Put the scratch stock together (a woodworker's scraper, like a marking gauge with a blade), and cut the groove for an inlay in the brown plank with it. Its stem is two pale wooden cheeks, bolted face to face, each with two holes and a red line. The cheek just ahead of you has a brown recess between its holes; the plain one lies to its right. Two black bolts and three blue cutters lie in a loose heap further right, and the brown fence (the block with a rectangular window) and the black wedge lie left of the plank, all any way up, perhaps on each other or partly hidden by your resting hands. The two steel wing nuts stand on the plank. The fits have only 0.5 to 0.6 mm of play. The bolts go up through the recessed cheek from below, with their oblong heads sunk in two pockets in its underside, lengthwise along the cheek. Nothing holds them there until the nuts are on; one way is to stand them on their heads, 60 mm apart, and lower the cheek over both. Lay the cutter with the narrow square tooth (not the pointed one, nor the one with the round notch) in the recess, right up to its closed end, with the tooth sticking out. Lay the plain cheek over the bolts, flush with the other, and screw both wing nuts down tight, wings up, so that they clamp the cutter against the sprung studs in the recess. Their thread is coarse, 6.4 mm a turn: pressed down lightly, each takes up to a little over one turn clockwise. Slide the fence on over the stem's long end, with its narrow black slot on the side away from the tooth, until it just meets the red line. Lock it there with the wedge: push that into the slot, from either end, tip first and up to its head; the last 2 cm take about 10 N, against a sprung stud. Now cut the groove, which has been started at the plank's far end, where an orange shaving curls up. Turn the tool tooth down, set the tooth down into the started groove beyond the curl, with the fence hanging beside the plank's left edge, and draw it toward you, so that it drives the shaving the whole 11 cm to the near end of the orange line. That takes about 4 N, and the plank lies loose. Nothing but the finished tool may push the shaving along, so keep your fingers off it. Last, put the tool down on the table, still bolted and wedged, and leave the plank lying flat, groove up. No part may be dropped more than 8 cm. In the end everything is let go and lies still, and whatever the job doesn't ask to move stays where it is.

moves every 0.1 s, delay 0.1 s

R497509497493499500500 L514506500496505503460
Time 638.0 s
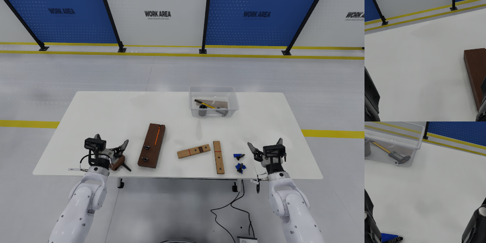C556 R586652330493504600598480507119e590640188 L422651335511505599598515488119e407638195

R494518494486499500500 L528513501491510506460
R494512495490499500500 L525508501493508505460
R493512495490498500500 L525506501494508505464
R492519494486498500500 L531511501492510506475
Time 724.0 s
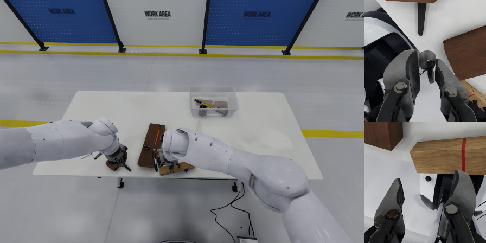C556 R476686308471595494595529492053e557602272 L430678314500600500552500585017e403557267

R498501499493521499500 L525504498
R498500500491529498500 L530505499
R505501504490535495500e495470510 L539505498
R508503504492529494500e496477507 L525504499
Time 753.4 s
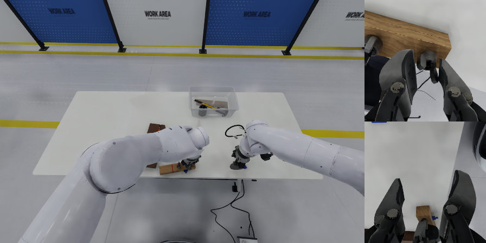C556 R559682312493600500499500400053e607577261 L508692315500600500590500544025e460579277

L500500501500528500500
L500500501501537501500
L499499501501547501500e504499499
L499499500500550501500e500501500
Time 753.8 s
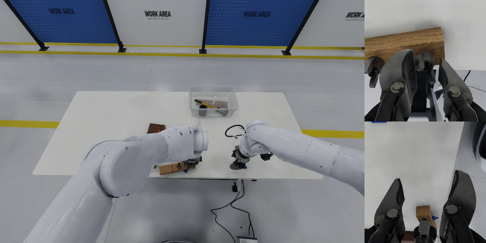C556 R559682312493600500499500400053e607577261 L508692315499600501599501484025e464577275

L502500498499549499500
L500501499499549500500
L499500499500549501500e499502500
L499499500501549501500e495503502
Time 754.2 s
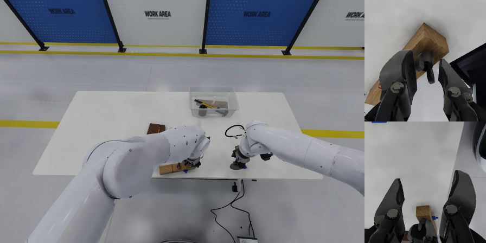C556 R559682312493600500499500400053e607577261 L508692315500600500569500428025e466577275

L502501496498549499500
L502501497499549500500
L500500500500549501500
L500499499500549501500e493503502
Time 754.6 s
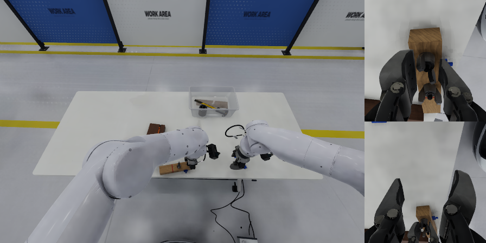C556 R559682312493600500499500400053e607577261 L508692315500600500503500400025e465577275

L500500500500549500500e488505504
L503501497498550498500
L501501496499552500500
L498501497499553501500
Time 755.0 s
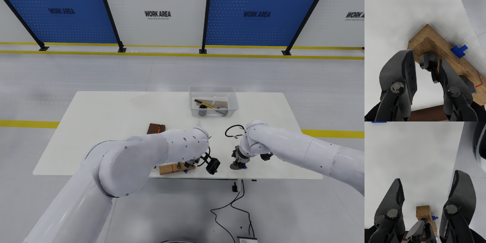C556 R559682312493600500499500400053e607577261 L509692316500600501438501422025e464577275

L499500497499555501500e500498500
L498500497499535501500e498500501
L499500496499516501500
L500500498500504500500
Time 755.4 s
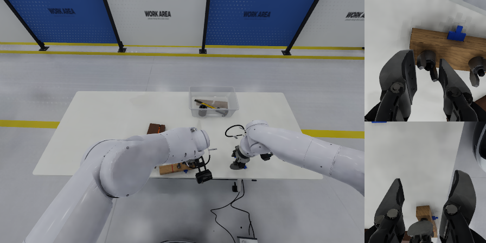C556 R559682312493600500499500400053e607577261 L508692315499600500406499465025e465576275

hold
hold
hold
hold
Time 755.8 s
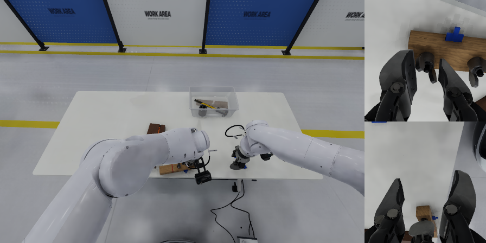C556 R559682312493600500499500400053e607577261 L508692315499600500406499467025e464576275

L501500501500500500475
L501500501500500500475
L501501500500500500484
L500501499500500500484
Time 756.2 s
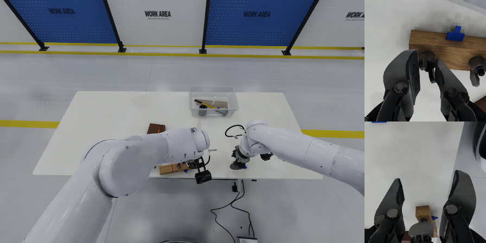C556 R559682312493600500499500400053e607577261 L508692315500600500406500467017e464576275

L500500499500500500484
L500501498500508500490
L499503496499516500490
L499503496499520500490
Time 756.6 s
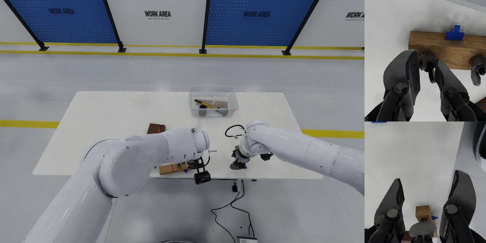C556 R559682312493600500499500400053e607577261 L508692315500600500403500478017e465576275

L499503496500520500490
L499504495500520500490e494502502
L498504494499520500490e492504503
L498505494498518499490
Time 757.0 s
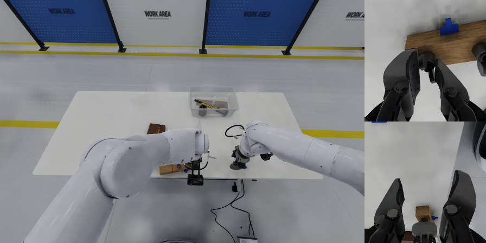C556 R559682312493600500499500400053e607577261 L508692315499600502400499504017e465575275

L498505494499519500490
L498506493499520501490
L498506493499520501490e495504502
L498506493499520500490e492506503
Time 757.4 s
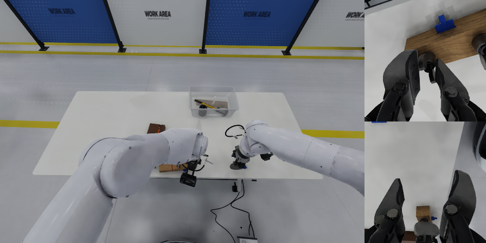C556 R559682312493600500499500400053e607577261 L508692315499600502406498535017e465574275

L499506492498518499490
L499506492498511500490
L499506493498504501490
L499506493
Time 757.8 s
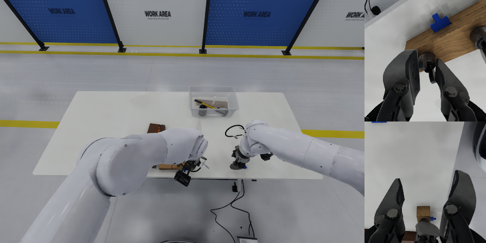C556 R559682312493600500499500400053e607577261 L507692315500600502413499549017e464575276

L499506492
L499506492
L499506492
L499506492
L499506492
L500503496499499500520
L500500500499498500520
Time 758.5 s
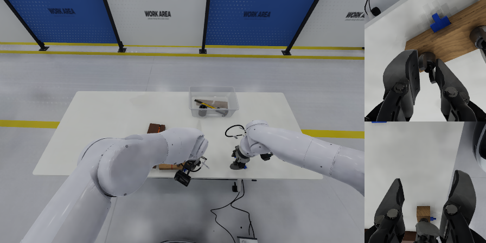C556 R559682312493600500499500400053e607577261 L507693315500600501413499549019e464575276

L500500500499498500517
L500499502e496503501
hold
hold
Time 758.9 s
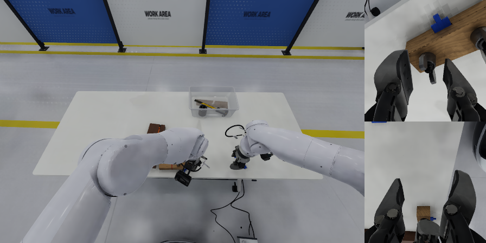C556 R559682312493600500499500400053e607577261 L507692315500600501412499548036e464576276

hold
hold
L499485500500501500540
L500470500500502500540
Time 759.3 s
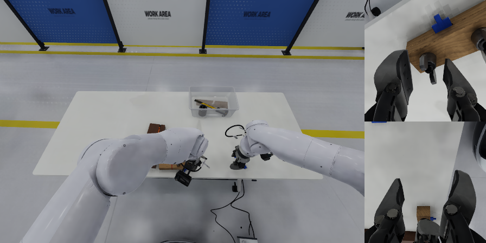C556 R559682312493600500499500400053e607577261 L507692314500600500412500548042e463575276

L501469503500502500540
L501484503500480500540e485496504
L501495501501458499532e479511507
L503500498500449498518
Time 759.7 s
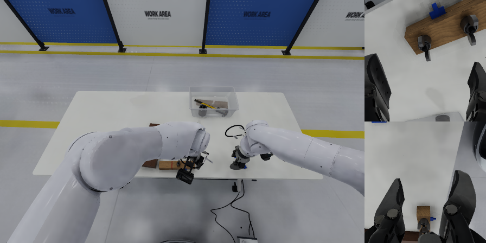C556 R559682312493600500499500400053e607577261 L507683315498600501405498530099e459570277

L501501497499450499505
L502501499499450499500
L502500499499450498500
L501500499499449499500
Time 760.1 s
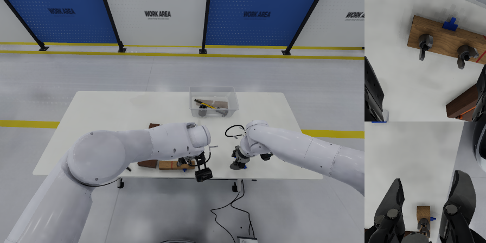C556 R559682312493600500499500400053e607577261 L508684315500600500409500459109e452578279

L498500500500444501500
L497500499499437501500e504497500
L494500498498432502500e503498500
L491499498498428504500
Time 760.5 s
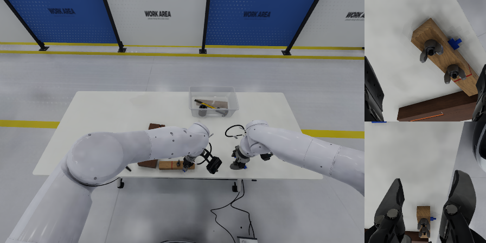C556 R559682312493600500499500400053e607577261 L510684316504600501455503411109e451580279

L491499496497428504500
L494500494497435502500
L497500498499445500500
L500500500500449499500
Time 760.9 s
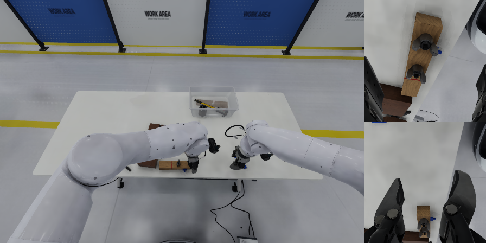C556 R559682312493600500499500400053e607577261 L507684315500600501537501407109e450582279

L500500499499450499500e489518499
L500500498499450500500e489521498
L501501498499449499500
R485501500 L488501499499466498500
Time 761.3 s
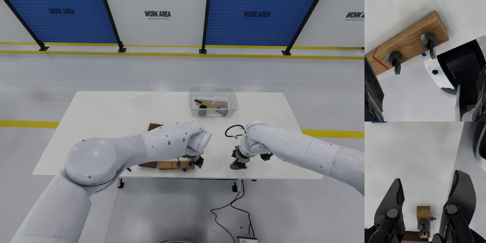C556 R559682312493600500499500400053e606578261 L507683315499600501591501458109e445588278

R470501501 L473501501498483498500
R461501501 L465500503498488499500
R476501502e489512507 L476500502499492499500
R476502502e489515506 L477500501499492499500
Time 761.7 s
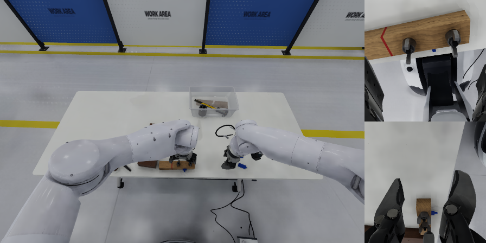C556 R548682312493600500500500400053e601579265 L498684316501600499599499484109e436590278

R469502502499500500500 L472500501499490499500
R460501501 L465500503499488499500
R475501502 L476500501499491499500
R477502502e488516503 L476500501499491499500
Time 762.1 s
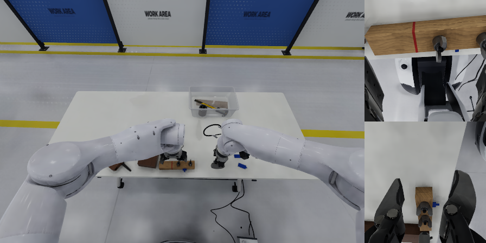C556 R536683313493600500500500400053e594583269 L487684316502600498600498497109e426591277

R471502502500500500500e484521504 L472500501499490499500
R459501500 L465501503499488499500
R473500501 L477500502500492499500
R475501502 L476500502500492499500
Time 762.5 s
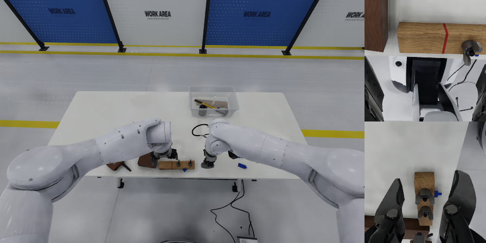C556 R525683314493600499501500400053e587589271 L476684317504600497599497511109e416592274

R471502503e478519503 L472500501499490499500
R462502501500499500500e473523502 L464501503499487499500
R473502500 L477500501499491499500
R474501501 L476500501499492499500
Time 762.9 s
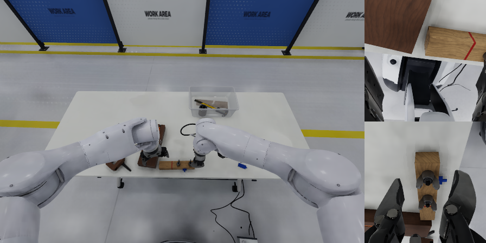C556 R512684314493600500502500400053e576594273 L464684318505600497597496526109e408592270

R471501503 L472500502499490499500e483494492
R462501501e467516499 L464501503499487500500e480494490
R476502501e479516497 L474499503500492500500
R489502499 L474499503500492499500
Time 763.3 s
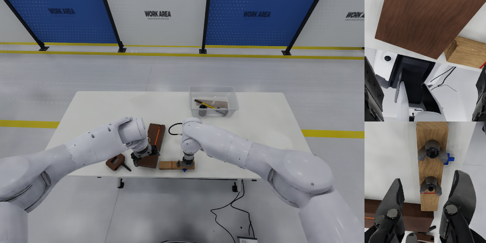C556 R500684315493600500501500400053e568598273 L453684319507600497592495538109e401591267

L470500502499489499500
L463501503499487500500
L462500503499486499500
L461500503499486499500
